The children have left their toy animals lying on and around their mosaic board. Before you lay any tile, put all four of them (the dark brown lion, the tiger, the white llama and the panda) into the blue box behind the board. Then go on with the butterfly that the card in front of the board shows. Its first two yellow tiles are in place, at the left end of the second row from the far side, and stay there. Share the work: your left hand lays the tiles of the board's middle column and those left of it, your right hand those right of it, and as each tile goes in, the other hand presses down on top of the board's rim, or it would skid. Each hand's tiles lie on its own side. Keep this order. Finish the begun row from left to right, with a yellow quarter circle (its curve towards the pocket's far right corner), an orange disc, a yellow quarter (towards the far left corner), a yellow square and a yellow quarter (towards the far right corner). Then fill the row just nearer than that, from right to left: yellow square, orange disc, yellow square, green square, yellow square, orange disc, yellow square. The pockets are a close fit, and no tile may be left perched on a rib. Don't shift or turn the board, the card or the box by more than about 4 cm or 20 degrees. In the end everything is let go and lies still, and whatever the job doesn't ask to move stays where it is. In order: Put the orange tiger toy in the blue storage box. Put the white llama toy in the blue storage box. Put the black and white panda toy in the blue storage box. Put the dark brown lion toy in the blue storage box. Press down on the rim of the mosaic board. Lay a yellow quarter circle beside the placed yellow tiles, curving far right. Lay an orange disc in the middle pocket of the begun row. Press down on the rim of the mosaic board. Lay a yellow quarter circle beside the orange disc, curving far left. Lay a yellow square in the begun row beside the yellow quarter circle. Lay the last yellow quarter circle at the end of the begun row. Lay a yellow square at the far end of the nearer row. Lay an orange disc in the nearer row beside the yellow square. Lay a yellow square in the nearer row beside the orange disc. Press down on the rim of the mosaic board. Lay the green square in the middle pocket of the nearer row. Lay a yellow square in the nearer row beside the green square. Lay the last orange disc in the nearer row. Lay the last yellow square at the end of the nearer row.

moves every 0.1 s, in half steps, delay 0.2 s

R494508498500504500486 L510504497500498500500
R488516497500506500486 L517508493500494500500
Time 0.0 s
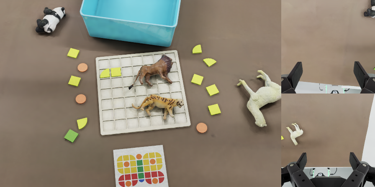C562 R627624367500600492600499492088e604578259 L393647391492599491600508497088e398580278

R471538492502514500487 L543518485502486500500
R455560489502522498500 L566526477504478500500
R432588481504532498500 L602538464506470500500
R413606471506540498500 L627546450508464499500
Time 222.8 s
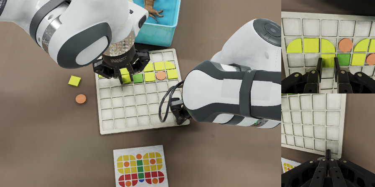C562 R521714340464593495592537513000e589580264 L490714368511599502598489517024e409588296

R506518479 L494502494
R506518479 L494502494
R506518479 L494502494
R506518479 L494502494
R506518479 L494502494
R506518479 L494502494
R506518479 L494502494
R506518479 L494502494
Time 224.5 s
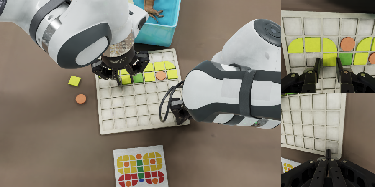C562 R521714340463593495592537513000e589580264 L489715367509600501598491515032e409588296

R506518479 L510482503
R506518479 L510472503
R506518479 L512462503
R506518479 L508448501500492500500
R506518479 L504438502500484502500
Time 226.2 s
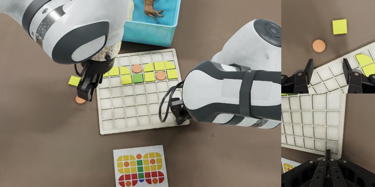C562 R521714340463593495592537513000e589580264 L467711356479597492523513596054e411584287

R506518479 L474500498525450516500
R506518479 L484502503521464512500
R508518479 L497502508517478507500
R508518479 L505502512514488503500
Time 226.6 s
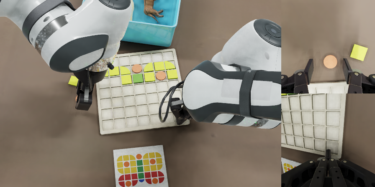C562 R521714340463593495592537513000e589580264 L461714353471595492495507600054e411584286

R506518479 L511500515512494501500
R506518479 L515498517512496499500
R506518479 L517496519512496499500
R508518479 L517496519512496497500
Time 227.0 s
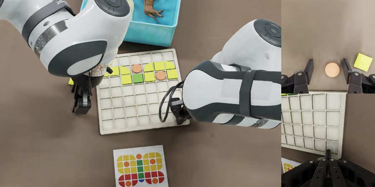C562 R521714340463593495592537513000e589580264 L459716352469595492489505599054e411584287

R508518479 L517496519512496497500
R506518479 L517496519512498497500
R506518479 L519496519512498497500
R508518479 L519496517512498497500
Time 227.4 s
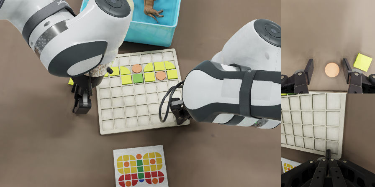C562 R521714340463593495592537513000e589580264 L459716352469595492489505599054e411584287

R508518479 L517496513510498497500
R506518479 L513496509506498500500
R508518479 L506494506
R508518479 L502494504
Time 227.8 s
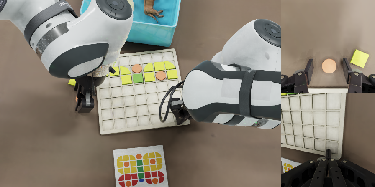C562 R521714340463593495592537513000e589580264 L461716354470595496488501599054e412584287

R508518479 L500494504
R508518479 L500494504
R506518479 L500494504
R506518479 L500494504
R508518479 L500496502
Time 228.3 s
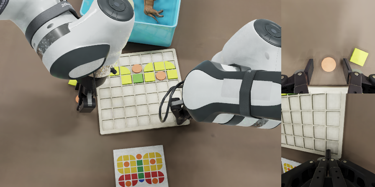C562 R521714340463593495592537513000e589580264 L461716354470595496487500599054e412584287

R508518479
R508518479
R508518479 L496498498
R508518479 L496498498
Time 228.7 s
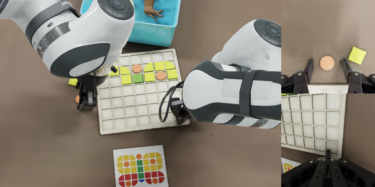C562 R521714340463593495592537513000e589580264 L462716355470595496487500599054e412584287

R508518479 L496498498
R508518479
R508518479
R508518479
R508518479
R508518479 L500500500500500498460
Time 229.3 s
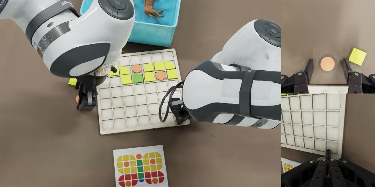C562 R521714340463593495592537513000e589580264 L461716355469595496487500599054e412584287

R508518479 L500502500500500498460
R508518479 L500500500500500498460
R508518479 L500500500500500498464
R508518479 L500500500500500498476
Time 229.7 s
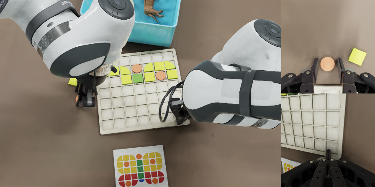C562 R521714340463593495592537513000e589580264 L461716355469595496487500599024e412584287

R508518479 L500500500500500498476
R508518479 L500496500500500498476
R508518479 L502492498
R508518479 L502482498500502498490
R508518479 L504470500500504498490
R508518479 L512460501496514494490
R508518479 L520452502493524490490
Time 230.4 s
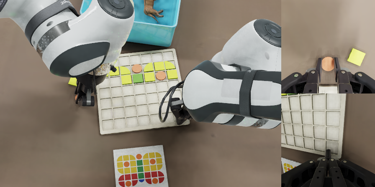C562 R521714340463593495592537513000e589580264 L461715355470595496487500599024e412584286

R508518479 L535452505489540483490
R508518479 L545454511486554477490
R508518479 L562464517488576471490
R508518479 L574474526489590465490
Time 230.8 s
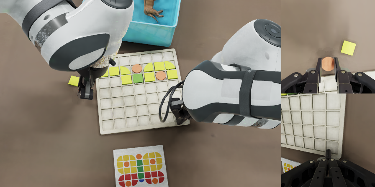C562 R521714340463593495592537513000e589580264 L465709358475597498506503600024e411583284

R508518479 L578488528493596462490
R508518479 L578496528495596464490
R508518479 L568508523500584470490
R508518479 L562520517500572474490
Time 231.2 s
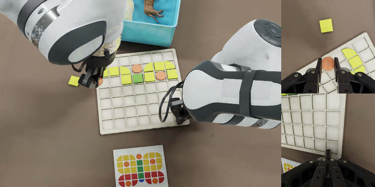C562 R521714340463593495592537513000e589580264 L475705364492600503553502585024e411583283

R508518479 L549532508498550480490
R508518479 L540538501499536484490
R508518479 L528538496497520488490
R508518479 L521536492497510490490
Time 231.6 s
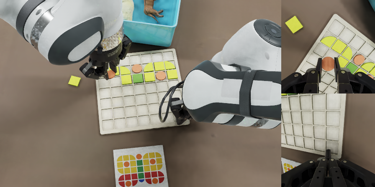C562 R521714340463593495592537513000e589580264 L481706367502600506577495564024e410583285

R508518479 L513526493498504494490
R508518479 L512520493
R508518479 L510514493
R508518479 L508512495
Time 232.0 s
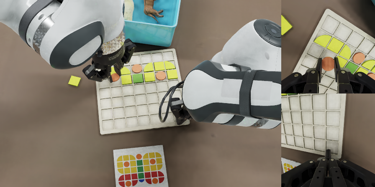C562 R521714340463593495592537513000e589580264 L482710367504600505579493561024e410584288

R508518479 L508510495
R508518479 L508510495
R508518479 L508510495
R508518479 L506508496
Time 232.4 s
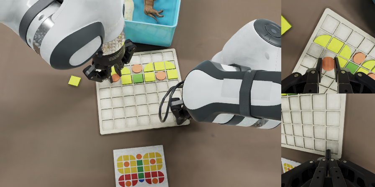C562 R521714340463593495592537513000e589580264 L483710367505600505579493561024e410585288

R508518479 L502504498
R508518479
R508518479
R508518479
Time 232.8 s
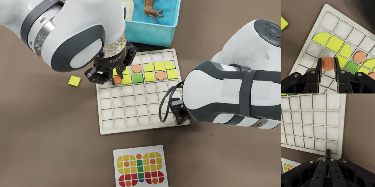C562 R521714340463593495592537513000e589580264 L484711366506600505579493560024e410585289

R508518479
R508518479
R508518479
R508518479 L500500500
R508518479 L500502500
R508518479 L500506500
R508518479 L500512500
R508518479 L500516500
R508518479 L500520500
R508518479 L498520502
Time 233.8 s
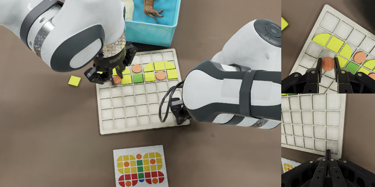C562 R521714340463593495592537513000e589580264 L483712366506600505579492560024e410585289

R508518479 L498520502
R508518479 L496516504
R508518479 L496514504
R508518479 L496510506
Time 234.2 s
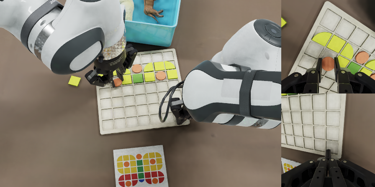C562 R521714340463593495592537513000e589580264 L484714365507600504579492560024e410585290

R508518479 L494508506
R508518479 L494508506
R508518479 L494508506
R508518479 L496506506
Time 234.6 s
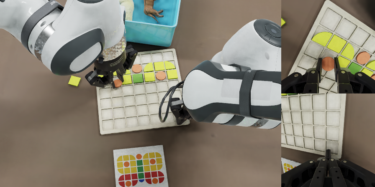C562 R521714340463593495592537513000e589580264 L484714366507600504580492560024e410586290

R508518479 L500506502
R508518479 L502506500
R508518479 L502506498
R508518479 L502506498
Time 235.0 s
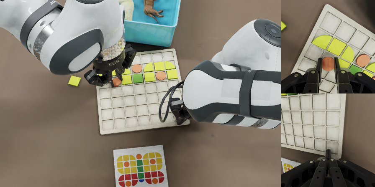C562 R521714340463593495592537513000e589580264 L483714366506600505580492560024e410586291

R508518479 L502506498
R508518479 L502506498
R508518479 L502506498
R508518479 L502506498
R508518479 L502506498
R508518479 L502506498
R508518479 L496506500
R508518479 L490506501
R508518479 L484506501
R508518479 L478506504
R508518479 L478506502
R508518479 L478508502
R508518479 L480506504
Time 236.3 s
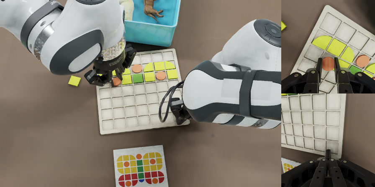C562 R521714340463593495592537513000e589580264 L483714367506600506579492560024e410586291

R508518479 L483504507
R508518479 L485502511
R508518479 L487500515
R508518479 L489500513
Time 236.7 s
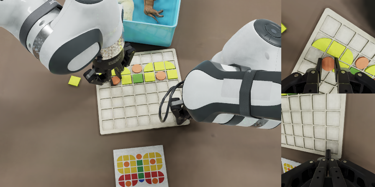C562 R521714340463593495592537513000e589580264 L482714368506600506579491561024e410586291

R508518479 L489500513
R508518479 L492502505
R508518479 L496504498
R508518479 L496504498
R508518479 L496504498
R508518479 L496504498
R508518479 L496504498
R508518479 L496504498
R508518479 L496504498
R508518479 L496504498
R508518479 L496502498
R508518479 L496502498
R508518479 L496502498
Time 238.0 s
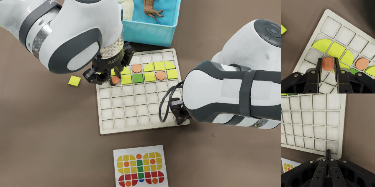C562 R521714340463593495592537513000e589580264 L482714368506600506579492561024e410586291

R508518479 L496502498
R508518479 L496502498
R508518479 L496502498
R508518479 L496502498496500500514
R508518479 L496502498496500500507
R508518479 L496500498496500500507
R508518479 L500496498
R508518479 L506490494
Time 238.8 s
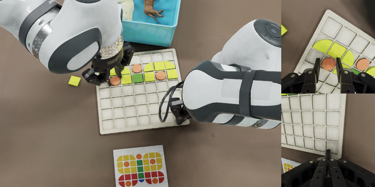C562 R521714340463593495592537513000e589580264 L481715368506600505579492561031e410586291

R508518479 L508486493
R508518479 L508474493
R508518479 L508464493
R508518479 L504454494500506498500
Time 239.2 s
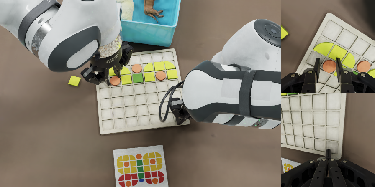C562 R521714340463593495592537513000e589580264 L481715368505600505579493560031e410586291

R508518479 L498444494504514498500
R508518479 L479438492510530499500
R508518479 L461436487516542501500
R508518479 L436446483522562504500
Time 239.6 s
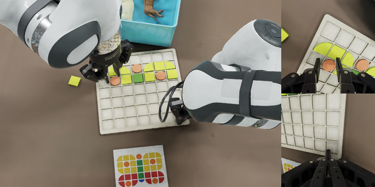C562 R521714340463593495592537513000e589580264 L480712370506600504584493554031e409585289

R508518479 L416458476529576508500
R508518479 L404478475533586509523
R508518479 L398492476537588511523
R508518479 L408502477533578513522
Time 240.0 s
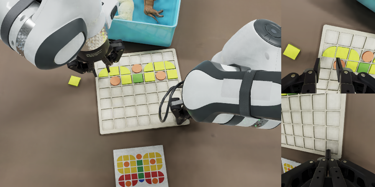C562 R521714340463593495592537513000e589580264 L473709370507599509596491525032e408582283

R508518479 L418508480531566514509
R508518479 L440510483525548510500
R508518479 L457510489521534508500
R508518479 L471508492516518505500
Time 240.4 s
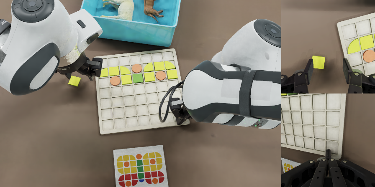C562 R521714340463593495592537513000e589580264 L461712368508598519599496484055e408580276

R508518479 L482506497512510503500
R508518479 L490500501510504501500
R508518479 L496498502508502501500
R508518479 L498496504508500499500
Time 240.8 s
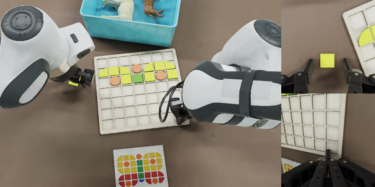C562 R521714340463593495592537513000e589580264 L457716366507597522596499473055e407580275

R508518479 L500496504508498499500
R508518479 L502494504508496497500
R508518479 L502492502506496498500
R508518479 L502492502506496498500
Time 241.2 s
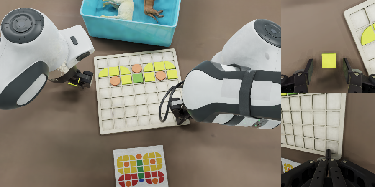C562 R521714340463593495592537513000e589580264 L456717367507597523596500471055e407580276

R508518479 L502492502506496498500
R508518479 L502492500506496498500
R508518479 L500494498
R508518479 L498494498
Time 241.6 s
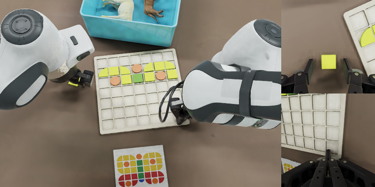C562 R521714340463593495592537513000e589580264 L457716367508597524596499472055e407580276

R508518479 L498494498
R508518479 L498492498
R508518479 L498494498
R508518479 L496494498
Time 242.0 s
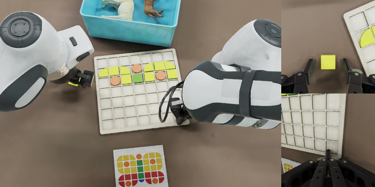C562 R521714340463593495592537513000e589580264 L457716367508596525596499473055e407580276

R508518479 L496494498
R508518479 L496496498
R508518479
R508518479
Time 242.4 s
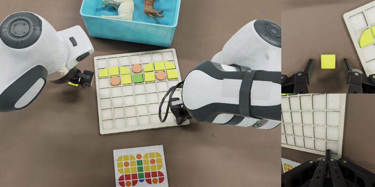C562 R521714340463593495592537513000e589580264 L457716367508596526596500473055e407580275

R508518479
R508518479
R508518479
R508518479 L502504500
R508518479 L502506500
R508518479 L502506500
R508518479 L502504500
R508518479 L502504502
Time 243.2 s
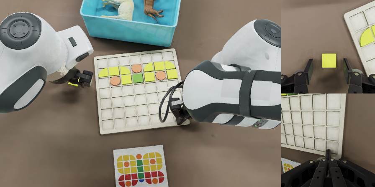C562 R521714340463593495592537513000e589580264 L456715367507596526596500473055e407580274

R508518479 L502504502
R508518479 L502504502
R508518479 L502504502
R508518479 L502504502
R508518479 L502504502
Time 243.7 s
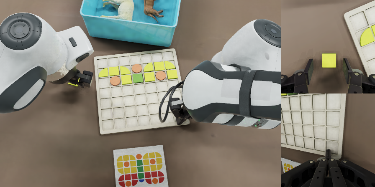C562 R521714340463593495592537513000e589580264 L456716367507596526596500473054e407580274

R508518479 L502504502
R508518479 L502504502
R508518479 L502504502
R508518479
R508518479 L502500504
R508518479 L502498504
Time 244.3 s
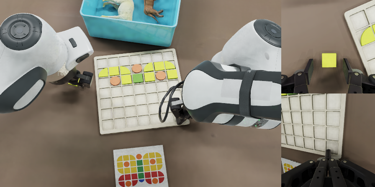C562 R521714340463593495592537513000e589580264 L456716366507596526596500473054e407580275

R508518479 L502498504
R508518479 L502498504
R508518479
R508518479
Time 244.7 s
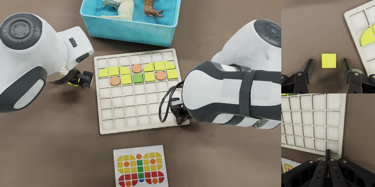C562 R521714340463593495592537513000e589580264 L456716367507596526596500473054e407580275

R508518479
R508518479
R508518479 L500498498
R508518479 L500496500
R508518479 L500496500
R508518479 L500496498
R508518479 L498496498
R508518479 L498496498
R508518479 L498496498
R508518479 L498496498
R508518479 L498496498
R508518479 L498496498
R508518479 L500496498
R508518479 L500496498
R508518479 L500496498
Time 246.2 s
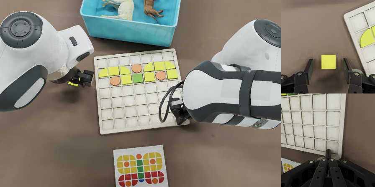C562 R521714340463593495592537513000e589580264 L457716367508596525596500473054e407580275

R508518479 L500496498
R508518479 L500496498
R508518479
R508518479
